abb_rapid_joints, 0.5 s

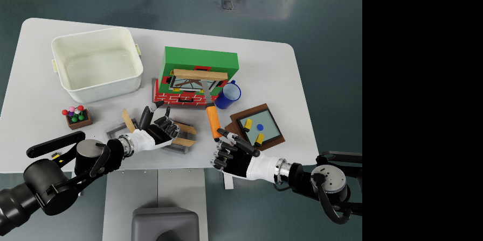R joints 101 -45 -12 128 116 -22 24, 337 -17 260, 86 51 3, 1 4 -100, 18, tips -63 125 174, -72 166 192, -67 123 143, -86 121 132, -107 126 124. L joints -41 42 -28 -104 -89 20 1, 430 102 176, 96 -28 8, -10 -57 -82, 31, tips 31 112 191, 33 179 200, 40 128 150, 61 130 141, 82 136 135. Camera 195 170 748, 31 -19 -93, 0 -98 20
T_ROB_R: MoveAbsJ [100.8,-45.1,-12.4,128.4,116.4,-21.9,24.1], vmax, fine, tool0;
T_ROB_R: g_MoveTo 17.5;
T_ROB_R: Set_thumb [-62.9,125.2,173.7];
T_ROB_R: Set_index [-72.4,165.6,191.6];
T_ROB_R: Set_middle [-66.5,122.9,143.1];
T_ROB_R: Set_ring [-86.4,121.2,132.4];
T_ROB_R: Set_little [-107.2,125.8,123.9];
T_ROB_L: MoveAbsJ [-40.5,42.4,-28.0,-103.5,-89.0,20.3,0.5], vmax, fine, tool0;
T_ROB_L: g_MoveTo 31.2;
T_ROB_L: Set_thumb [30.7,112.3,190.8];
T_ROB_L: Set_index [33.0,179.3,200.1];
T_ROB_L: Set_middle [39.8,128.4,149.8];
T_ROB_L: Set_ring [60.5,130.2,140.8];
T_ROB_L: Set_little [81.5,135.6,134.6];

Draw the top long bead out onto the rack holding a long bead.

T_ROB_R: g_MoveTo 0.0;
T_ROB_R: Set_thumb [-63.4,124.6,173.9];
T_ROB_R: Set_index [-72.3,164.8,191.5];
T_ROB_L: MoveAbsJ [-55.2,42.1,-24.4,-98.1,-76.1,30.9,10.7], vmax, fine, tool0;
T_ROB_L: g_MoveTo 36.6;
T_ROB_L: Set_thumb [30.7,113.0,190.7];
T_ROB_L: Set_index [33.0,179.1,200.1];
